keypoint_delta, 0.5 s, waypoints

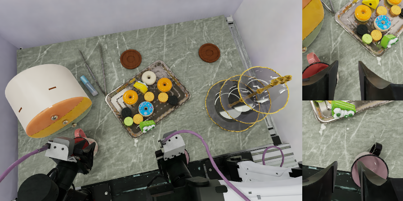R 51 596 -28, -27 72 64, 94 6 33, 35. L -205 554 3, 21 46 86, 98 -10 -19, 34. Camera 761, 0 97 26, 100 0 0

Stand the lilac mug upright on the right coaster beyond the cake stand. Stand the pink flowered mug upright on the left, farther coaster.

R500543470528499521523493507 L485549489481512504471502498
